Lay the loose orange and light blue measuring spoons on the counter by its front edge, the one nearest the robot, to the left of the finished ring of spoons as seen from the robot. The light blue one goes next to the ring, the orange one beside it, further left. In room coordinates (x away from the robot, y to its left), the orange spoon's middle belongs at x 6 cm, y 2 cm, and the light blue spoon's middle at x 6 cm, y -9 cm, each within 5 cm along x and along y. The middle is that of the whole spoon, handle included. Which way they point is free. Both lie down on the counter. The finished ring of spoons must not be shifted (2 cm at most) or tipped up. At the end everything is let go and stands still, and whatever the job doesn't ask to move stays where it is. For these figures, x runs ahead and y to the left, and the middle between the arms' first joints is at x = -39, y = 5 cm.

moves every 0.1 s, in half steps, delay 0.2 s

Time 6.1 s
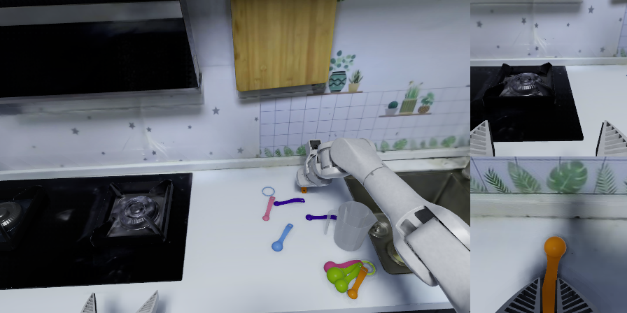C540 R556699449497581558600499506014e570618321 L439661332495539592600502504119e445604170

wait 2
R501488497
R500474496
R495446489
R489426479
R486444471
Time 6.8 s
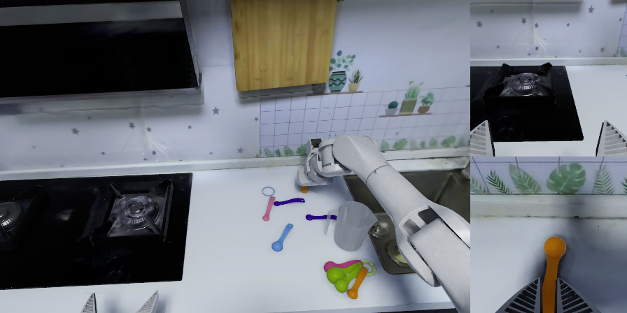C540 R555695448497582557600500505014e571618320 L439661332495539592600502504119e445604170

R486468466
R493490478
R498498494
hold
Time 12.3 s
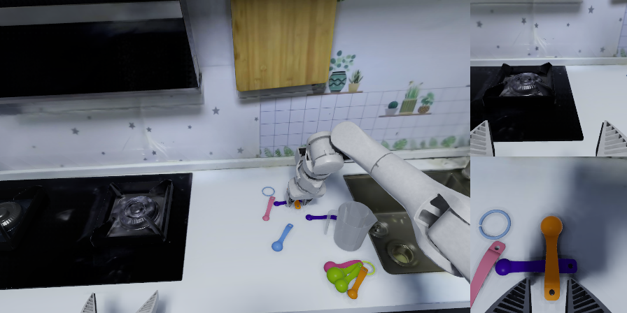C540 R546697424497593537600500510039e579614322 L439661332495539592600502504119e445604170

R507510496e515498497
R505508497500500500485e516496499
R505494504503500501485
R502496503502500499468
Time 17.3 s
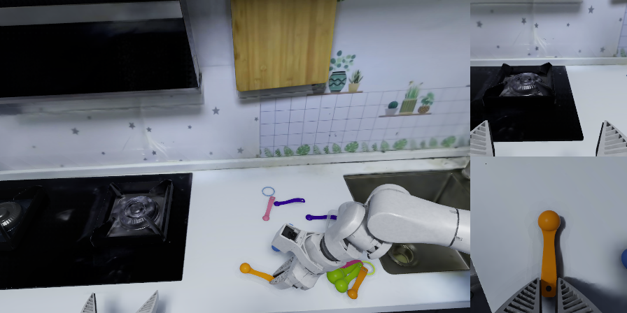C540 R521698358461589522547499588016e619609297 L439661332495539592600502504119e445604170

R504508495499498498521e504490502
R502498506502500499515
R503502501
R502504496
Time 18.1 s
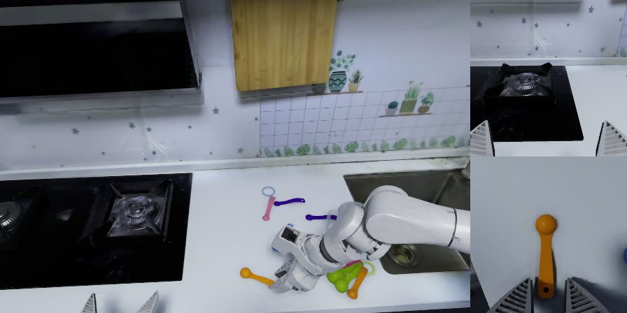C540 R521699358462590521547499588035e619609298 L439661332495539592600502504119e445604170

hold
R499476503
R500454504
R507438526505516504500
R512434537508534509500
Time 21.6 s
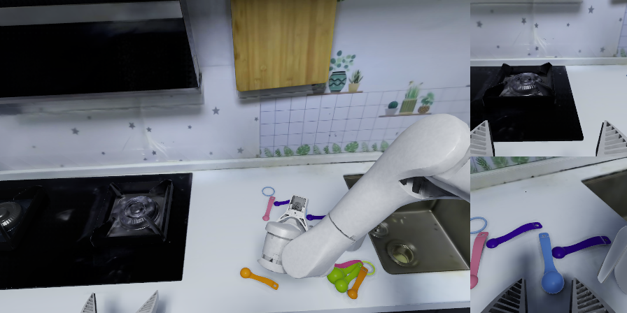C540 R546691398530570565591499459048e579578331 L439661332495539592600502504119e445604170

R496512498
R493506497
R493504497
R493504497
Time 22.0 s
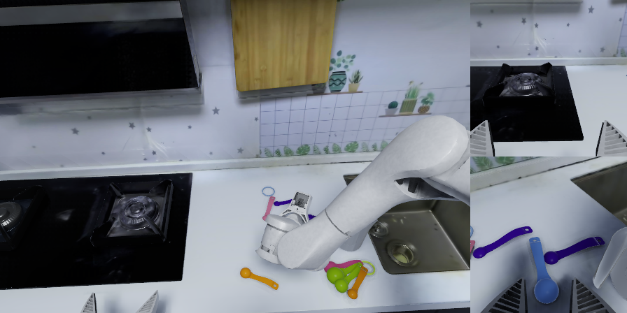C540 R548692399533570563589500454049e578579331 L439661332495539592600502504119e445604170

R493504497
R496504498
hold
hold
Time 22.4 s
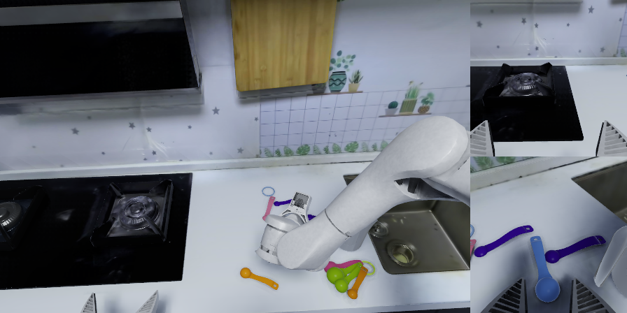C540 R547693399533570563589500454049e578579331 L439661332495539592600502504119e445604170

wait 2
R504504509
R507510519
R510516520
R508520516e488504503
R505520508e485502503
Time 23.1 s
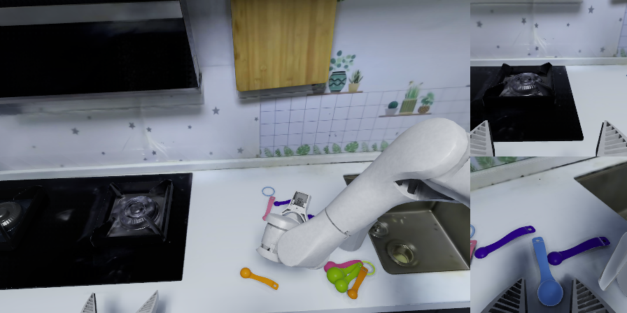C540 R548694402532570564589500455049e578580331 L439661332495539592600502504119e445604170

R502514506
R504510502
R508512497
R508508497
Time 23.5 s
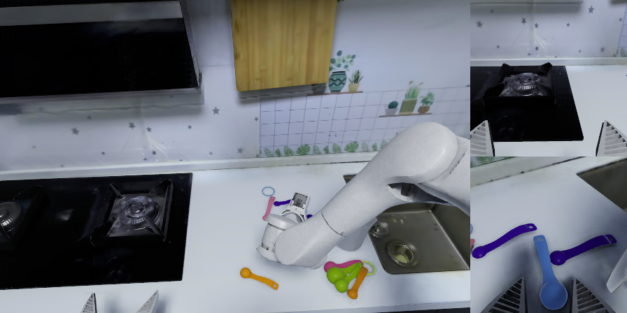C540 R547697403532571563589500455049e577581331 L439661332495539592600502504119e445604170

R507506500
R506502501501500497495
R506500501501500497495
R507500500500500500492
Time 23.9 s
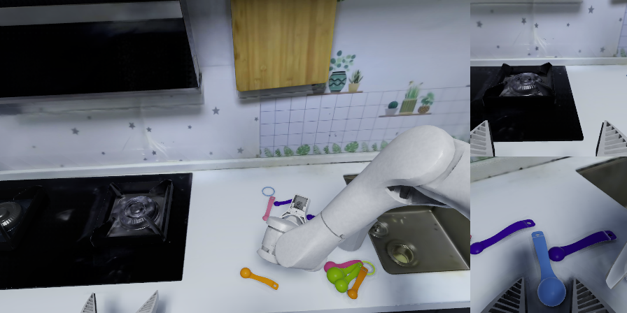C540 R547699403532571563589500455048e577582331 L439661332495539592600502504119e445604170

R510500501500500500492
R506500501500500500492
R499498503500500500492
R499498503500500500492
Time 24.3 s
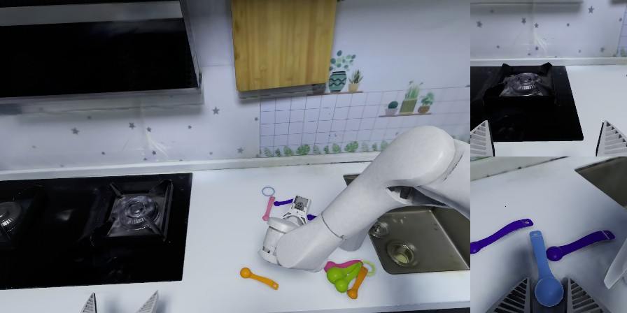C540 R548699402532571563589500455036e577582331 L439661332495539592600502504119e445604170

R498498501500500500492
R498498501500500500492
R498498501500500500495
R500498500500500500495
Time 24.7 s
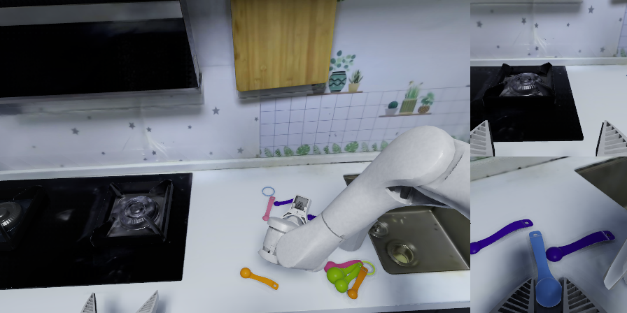C540 R548699403532571563589500455028e577582331 L439661332495539592600502504119e445604170

R500486500500500500506
R499472498
R502446484
R500426471
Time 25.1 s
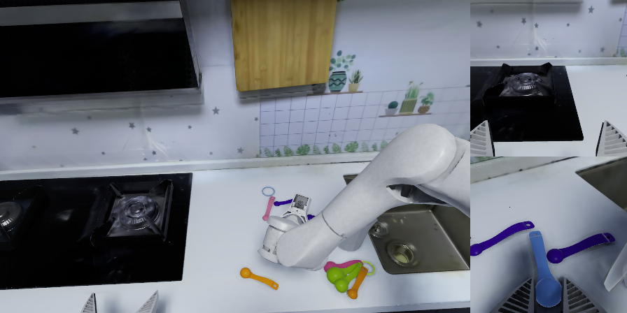C540 R548697403532571563589500455028e577580331 L439661332495539592600502504119e445604170

R498438468
R498460468
R500482478
R501492494
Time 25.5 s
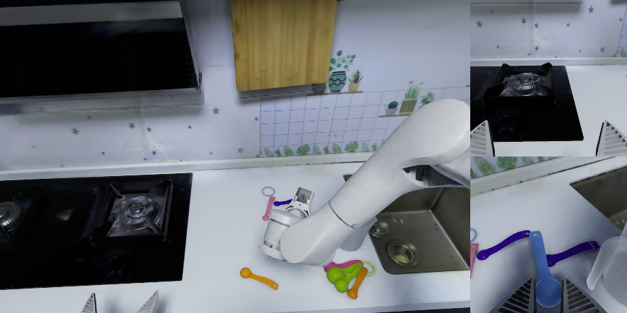C540 R548687397532571563589499455028e579572331 L439661332495539592600502504119e445604170

hold
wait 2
R502498484500492500500
R499496469500484500500
R498494444500468500500
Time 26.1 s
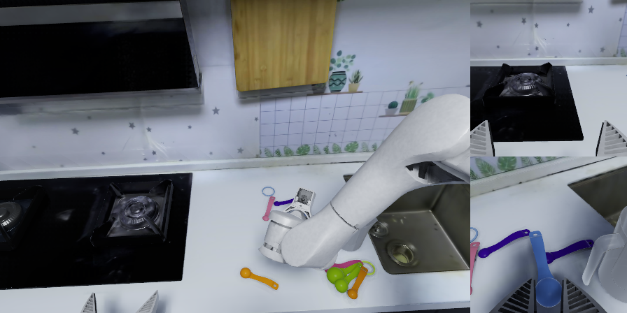C540 R548685395531571563590499456028e579570331 L439661332495539592600502504119e445604170

R493492426501454502500
R493494412501450502500e508442490
R489494412501450502500e491450494
R484500413500446500500
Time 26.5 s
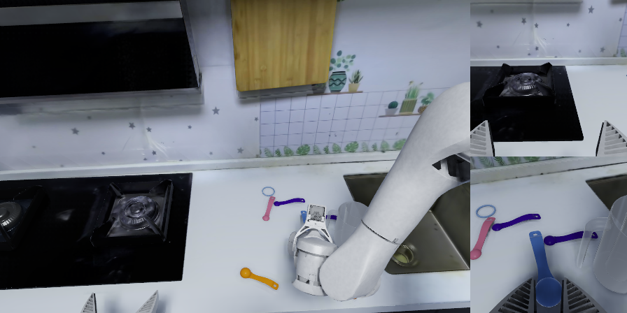C540 R548685383515571569598499479028e583563330 L439661332495539592600502504119e445604170

R483510411492452495500
R487508447493468500500
R486498478497478502500e397472502
R492492491501486502500e440484498
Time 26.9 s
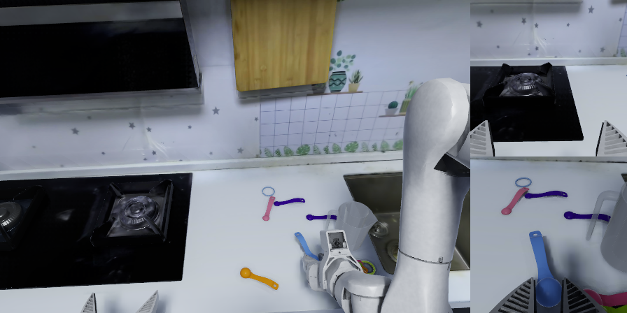C540 R547687366494573568599499510028e574554329 L439661332495539592600502504119e445604170

R491494497500492500500
hold
hold
hold
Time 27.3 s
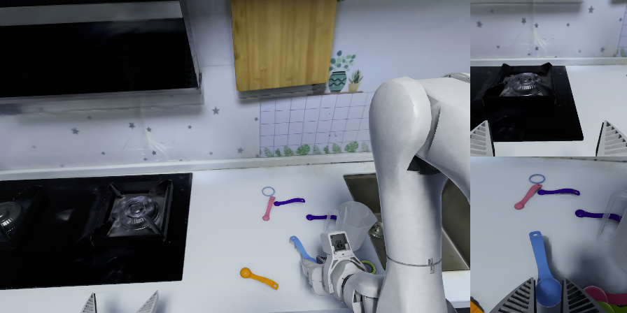C540 R546686366490573567599500516028e565552329 L439661332495539592600502504119e445604170

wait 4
R503500501496514505500
R503500501489528509500
R499498503493520507500
R500494507498508504500
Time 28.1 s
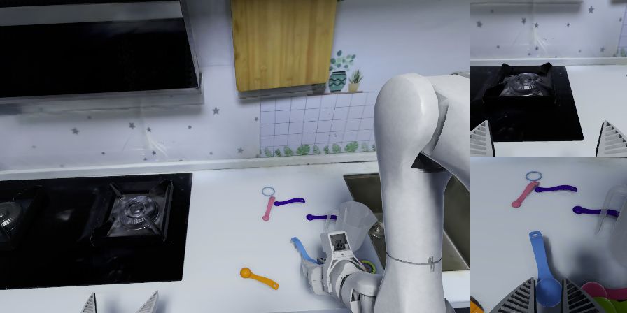C540 R546687365493576565600503507028e568551329 L439661332495539592600502504119e445604170

R497498502
R497498502
hold
hold
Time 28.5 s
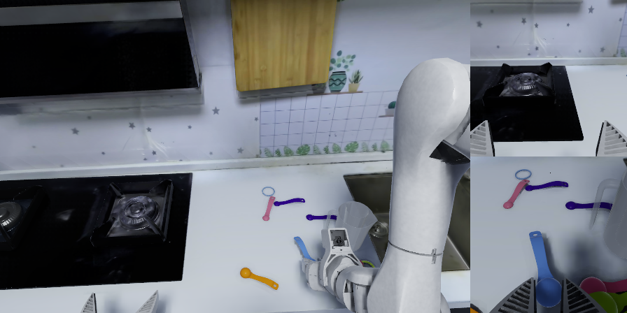C540 R546687365495576564600504504028e573549328 L439661332495539592600502504119e445604170

hold
Re528508499
Re557514497
R511504498e573520491
R508504497e576524489
R516504499e580526484
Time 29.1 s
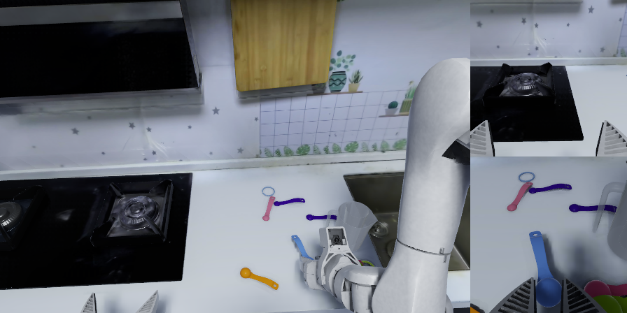C540 R544686366493576565600505505028e580551327 L439661332495539592600502504119e445604170

R523504499e586530478
R524502501e588534474
R517498504e591538468
R510496505e597544462
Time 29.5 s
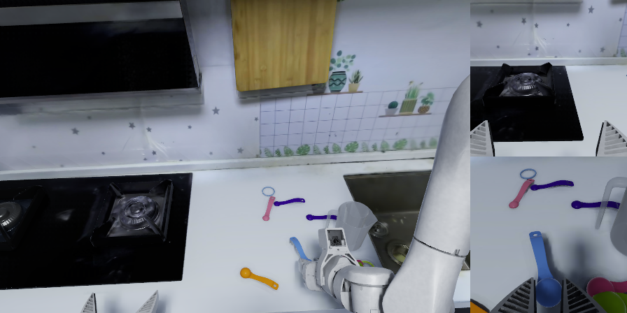C540 R544687365493577564600505504028e590554325 L439661332495539592600502504119e445604170

R509494506e596548457
R510494508e585548455
R508492509e577548453
R508492509e576552449
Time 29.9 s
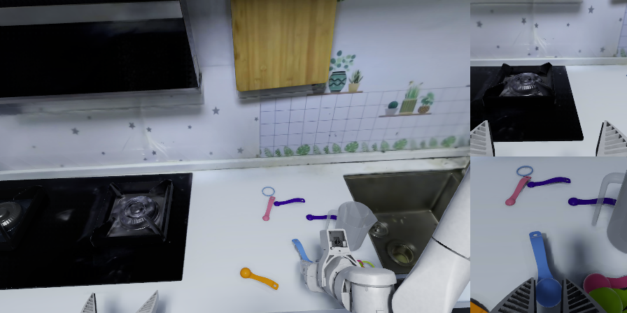C540 R545687364494577563600505504028e603560320 L439661332495539592600502504119e445604170

R509492511e573556444
R511494510e568558442
R513494509e561558439
R512494507e555556441
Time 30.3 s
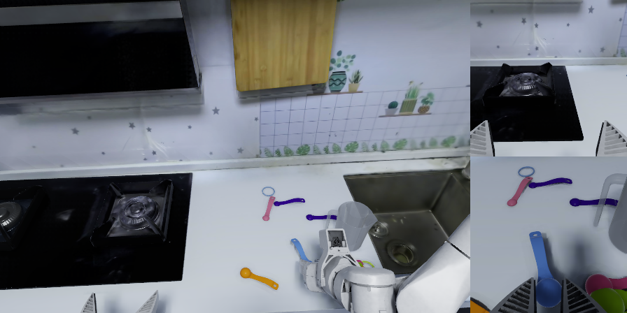C540 R545687364493577563600505504028e613567314 L439661332495539592600502504119e445604170

R513494509
R510496508
R504494509
R502494506
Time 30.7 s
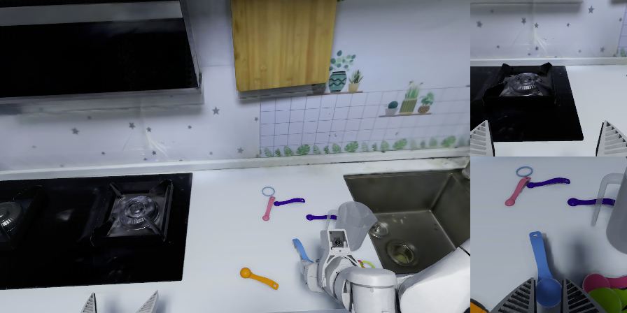C540 R546687364494577564600505503028e620573307 L439661332495539592600502504119e445604170

R502496503
hold
hold
hold
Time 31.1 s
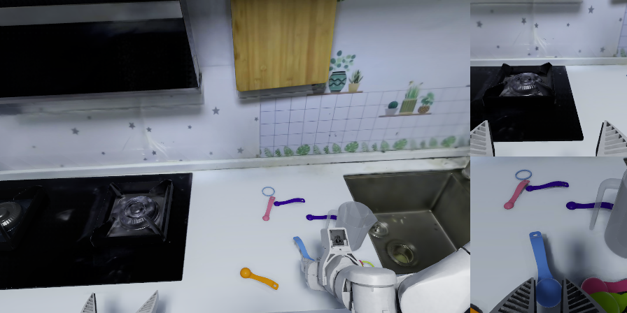C540 R546686365494576564600504504028e621575306 L439661332495539592600502504119e445604170

hold
hold
R500500493502494499500
R499502487503488498500
R497508473506480498500
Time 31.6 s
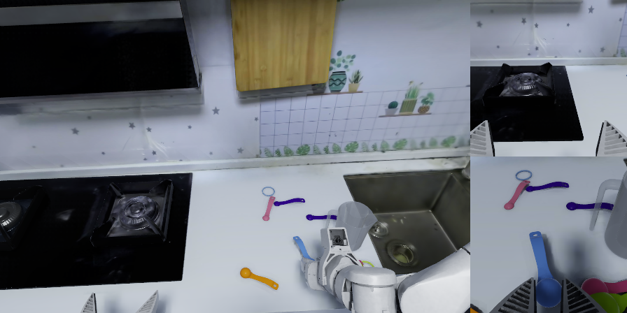C540 R546686365494576565600504504028e622575305 L439661332495539592600502504119e445604170

R493512467511472498500
R495522470508472497500e531514452
R499526479508474497500e534522445
R508534483505482497500
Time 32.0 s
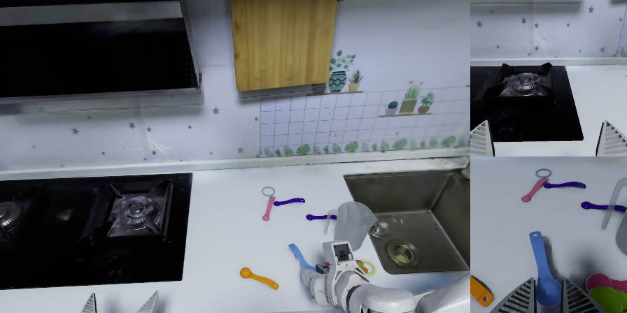C540 R544688360484572567598502521028e624575301 L439661332495539592600502504119e445604170

R507536486502488499500
R502534489e514534467
R503534491e514546463
R506532491
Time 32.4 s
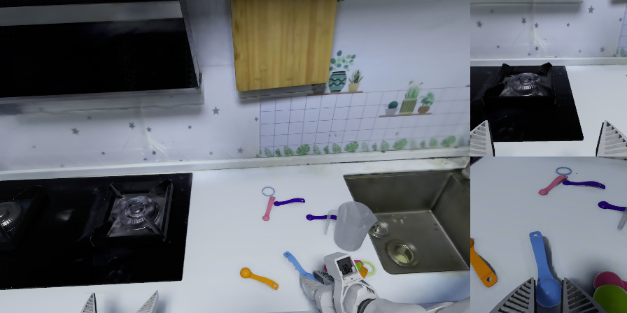C540 R544693358477570568594500533028e628578295 L439661332495539592600502504119e445604170

R503528491
R500514496e508526471
R498506497e513526461
R505508492497502499519
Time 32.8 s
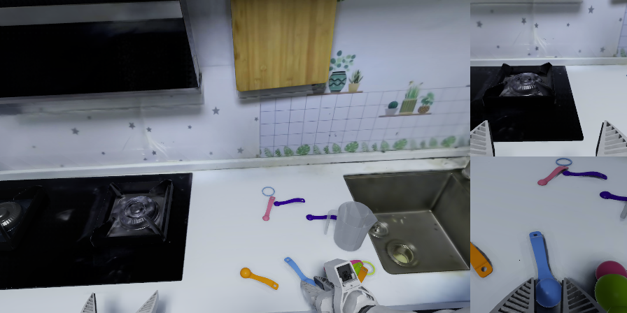C540 R544698358477570568594499533028e630584290 L439661332495539592600502504119e445604170

R500504493498502501519
R500500496500500500513e506512480
Re504510481
R501504494
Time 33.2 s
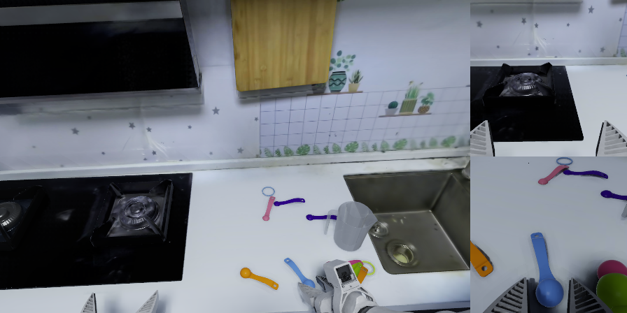C540 R544698358477570568594499533044e631587286 L439661332495539592600502504119e445604170

hold
hold
hold
hold
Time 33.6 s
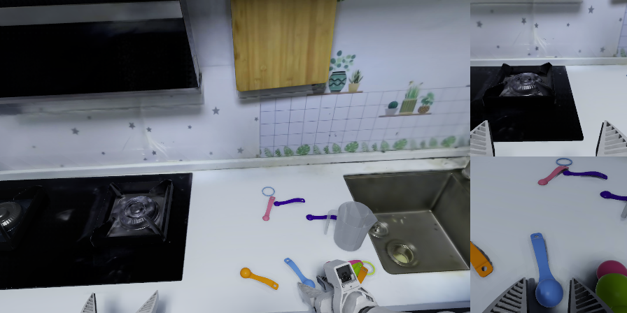C540 R544698357477570568594499533045e631588284 L439661332495539592600502504119e445604170

hold
hold
hold
hold
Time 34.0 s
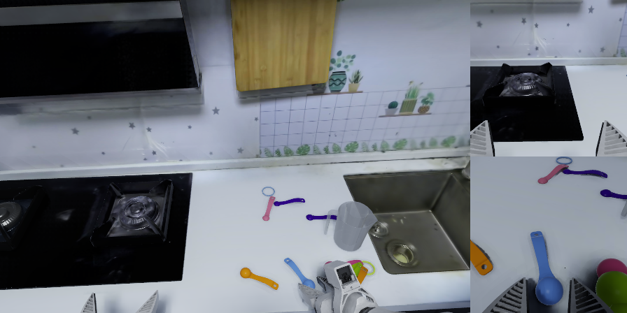C540 R544698357477570567594499533045e632588284 L439661332495539592600502504119e445604170

R498480501
R498464501
R502434503500506500511
R504412507500510500511e515488438
R502422511503508501511e511496443
R506446510503508501507
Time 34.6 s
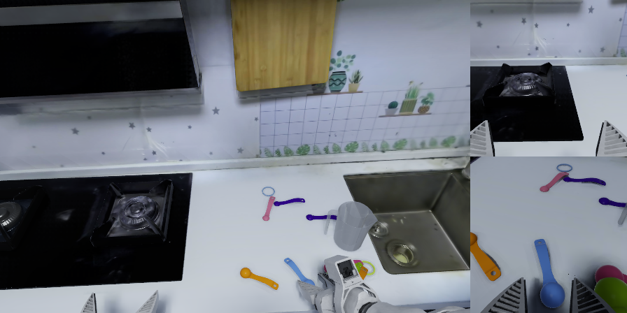C540 R544690356478571567595500532051e633586279 L439661332495539592600502504119e445604170

R508476505
R504492502
R504502500
R503502498
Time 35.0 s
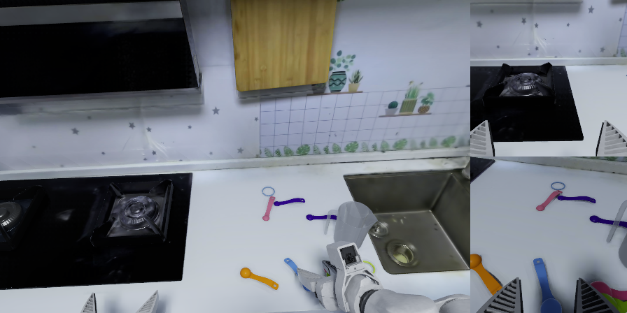C540 R544681357480570569596500528059e634585273 L439661332495539592600502504119e445604170

R503502498
R504502500
hold
hold
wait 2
